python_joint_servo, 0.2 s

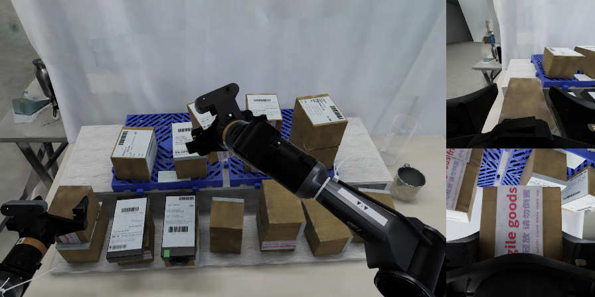R joints 35 97 -103 -34 55 34, 377 -1 375, 78 24 -58, -37 92 -11, 76. L joints 34 69 -17 54 -44 -34, 314 365 213, 97 -1 -26, -2 -100 -1, 100. Camera -131 0 828, 71 -1 -71, -2 -100 0
right.servo_j([0.618, 1.691, -1.798, -0.593, 0.967, 0.597])
right.gripper.move(0.076)
left.servo_j([0.601, 1.210, -0.295, 0.946, -0.766, -0.595])
left.gripper.move(0.100)

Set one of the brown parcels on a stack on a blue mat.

right.servo_j([0.637, 1.865, -1.994, -0.662, 1.042, 0.698])
right.gripper.move(0.060)
left.servo_j([0.600, 1.273, -0.246, 0.853, -0.841, -0.463])
